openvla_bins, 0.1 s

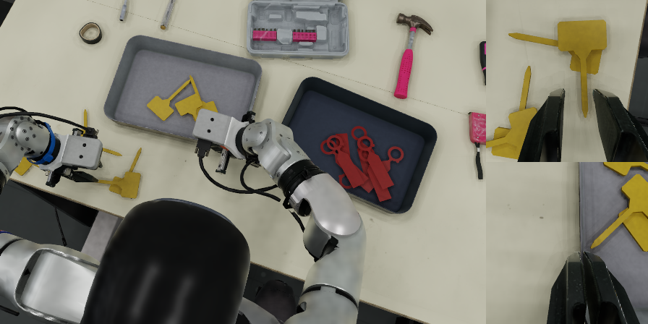R -54 -33 943, -59 1 80, 26 -95 20, 3. L -261 17 925, 48 34 81, -17 94 -30, 23. Camera 925, 0 -31 -95

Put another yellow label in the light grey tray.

128 128 128 128 128 128 0 128 128 128 128 128 128 71
